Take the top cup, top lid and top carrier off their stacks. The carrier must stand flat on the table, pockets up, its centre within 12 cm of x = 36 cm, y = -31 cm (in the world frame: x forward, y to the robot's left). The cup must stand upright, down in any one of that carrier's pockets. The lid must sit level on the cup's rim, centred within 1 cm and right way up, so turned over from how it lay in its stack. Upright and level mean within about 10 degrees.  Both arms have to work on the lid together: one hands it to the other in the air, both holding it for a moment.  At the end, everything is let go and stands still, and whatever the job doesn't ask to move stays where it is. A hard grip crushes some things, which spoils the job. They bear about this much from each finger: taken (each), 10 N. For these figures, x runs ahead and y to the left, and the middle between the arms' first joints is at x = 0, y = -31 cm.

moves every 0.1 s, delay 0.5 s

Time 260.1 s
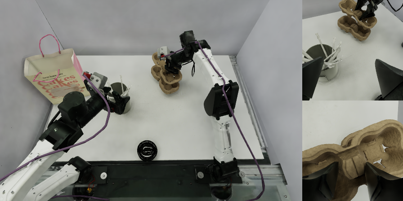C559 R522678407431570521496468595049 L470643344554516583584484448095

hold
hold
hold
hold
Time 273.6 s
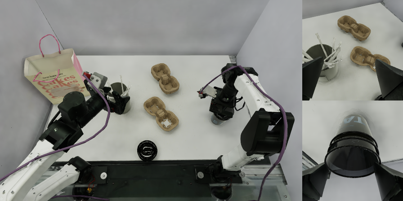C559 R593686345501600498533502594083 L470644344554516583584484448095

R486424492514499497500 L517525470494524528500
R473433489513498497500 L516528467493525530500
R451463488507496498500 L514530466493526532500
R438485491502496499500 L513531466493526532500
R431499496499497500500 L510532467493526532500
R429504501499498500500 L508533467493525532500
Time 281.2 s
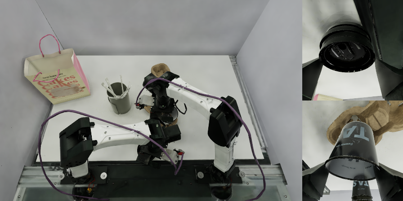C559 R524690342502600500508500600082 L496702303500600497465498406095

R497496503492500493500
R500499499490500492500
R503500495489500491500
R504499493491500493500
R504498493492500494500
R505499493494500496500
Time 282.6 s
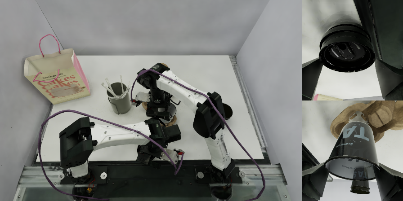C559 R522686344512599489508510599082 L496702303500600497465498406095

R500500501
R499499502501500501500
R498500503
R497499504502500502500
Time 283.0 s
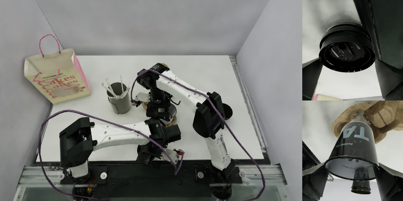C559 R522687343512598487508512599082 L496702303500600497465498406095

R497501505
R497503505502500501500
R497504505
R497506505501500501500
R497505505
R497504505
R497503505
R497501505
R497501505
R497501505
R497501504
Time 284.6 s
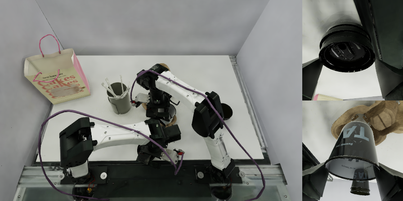C559 R522688344512598487507512599082 L496702303500600497465498406095

R499499502
R500498502501500501500
R499498502
R500498502
R501499500
R501500500
R502502499
R502503499
R502505499
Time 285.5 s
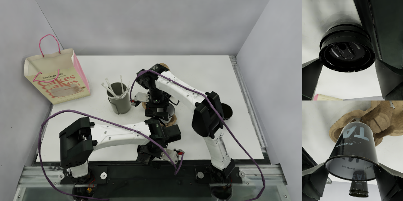C559 R521689345510599489507511599082 L496702303500600497465498406095

R503506498497500498500
R504507497497500497500
R505508496496500497500
R504506497497500497500
R504503497497500498500
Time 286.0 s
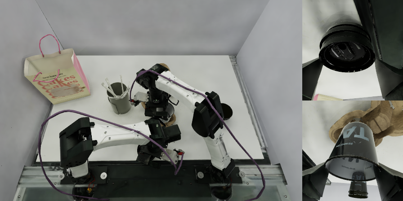C559 R520689346509599490507510599082 L496702303500600497465498406095

R505502496497500498500
R505501496
R504500496
R504500496
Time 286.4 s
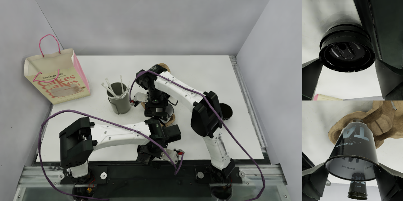C559 R520691346510599489507510599082 L497702303500600497465498406095

R504500496
R504500496
R504500496
R504500496
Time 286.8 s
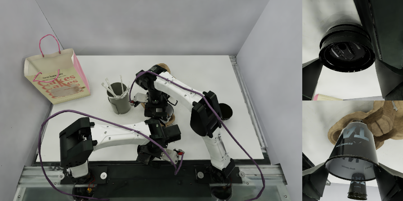C559 R520691346510599488507511599082 L497702303500600497465498406095

R504500497
R503500498
R502501499
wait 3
R500501500501500500513 L500500500500500500494
R501501500501500500513 L500500500500500500494
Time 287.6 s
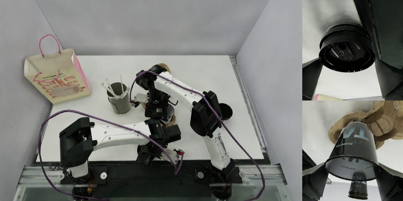C559 R520691345511599487507513599082 L497702303500600497465498406095

R500501500501500500510 L500500500501500500493
hold
R498498503
R498498503
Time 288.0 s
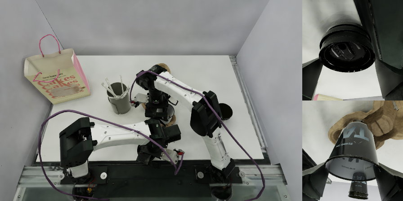C559 R520691345511598486507513599083 L497702303500600497465498406094

R498498503
R499498502
R499498502
R500498501
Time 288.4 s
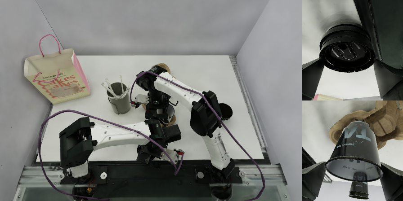C559 R521692345512598485507514599095 L497702303500600497465498406089

R500498500
R501498500
R501497500
R501497500
R500497500
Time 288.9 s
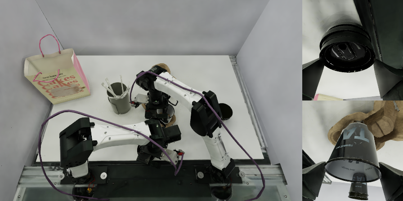C559 R521692345511598486507513599095 L497702302500600498465498406089

R500497499
R500497499
R500497499
R500497499
R500498499
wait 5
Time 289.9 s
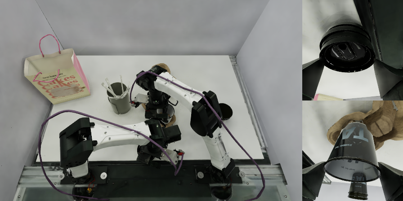C559 R521692346511599487507512599095 L497702302500600498465498406089

R500485500505500504500 L500483500500501498500
R500468500510500510500 L500466500501501497500
R497457500512501521500 L501447500504504486500
R493452502512501532500 L503432501508507475500
R488458503508500539500 L503427505511510467500
R484468506503499542500 L501431508513513465500
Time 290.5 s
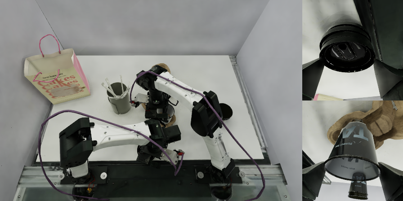C559 R521691345511599487507512599095 L497702302500600498465498406089

R478475508501497544500 L504443518513514466500
R473477507501495546500 L509450527514514466500
R471473506502493548500 L513454539513514465500
R470465506503493549500 L517453543514515463500
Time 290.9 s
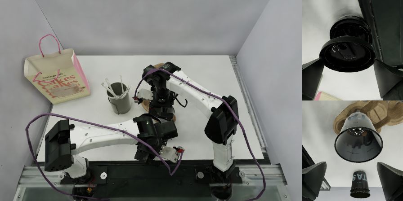C559 R523678343494600497507503600095 L497688303517599503464509407089

R469459507505493551500 L520455547515517460500
R470458507505493551500 L523456548517519459500
R471457506505492551500 L524457550518521457500
R472454506505492551500 L525455552520522456500
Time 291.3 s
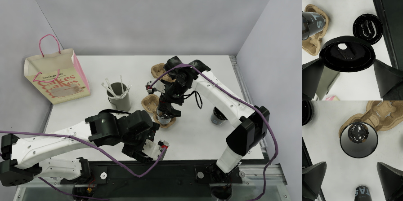C559 R524671342459591499509505600095 L494668307550586513464534413089

R474452506505493549500 L524455551521523456500
R478452505505493546500 L523455549522523457500
R481454506505493540500 L521461536520521465500
R485455506506493534500 L517465525518518472500
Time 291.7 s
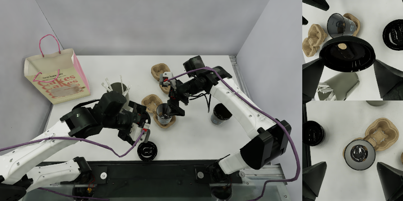C559 R521663342426567501507506600095 L493659322576562519475554420089

R488461506506493526500 L513468511515514480500
R492467504506494520500 L509472506512511485500
R495473503506495515500 L505482504507507491500
R497479502505496511500 L502491504504505495500
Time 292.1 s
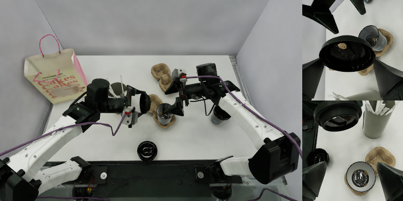C559 R516657342405532503505507600095 L496654340594529516491570429089

R499485502504496507500 L501498504501503497500
R500490503504497504500 L500501504
R500494503503498502500 L500504505
R500497504 L500505506
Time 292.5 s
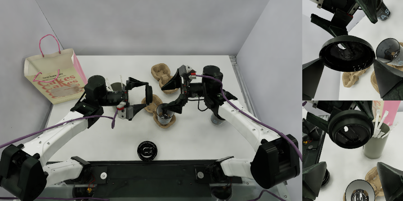C559 R513650343400509501502506600095 L499646344599509508498579439089

R500498504 L500505505
R499499504 L500503503
R499500504
R499500504
